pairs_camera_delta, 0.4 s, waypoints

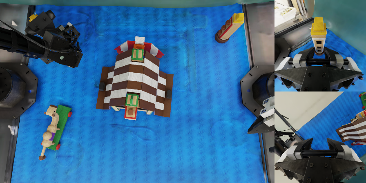R 291 110 432, -34 46 82, -76 -65 5, 59. L -311 -197 681, -62 -48 63, 70 -70 15, 31. Camera 678, 0 -20 -98

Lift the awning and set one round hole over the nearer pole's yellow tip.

R: rotation rx=+0.1 ry=+0.0 rz=+0.0 grip=+1 | L: position x=-4 y=+2 z=+5 rotation rx=-0.6 ry=-2.0 rz=+0.4 grip=-31
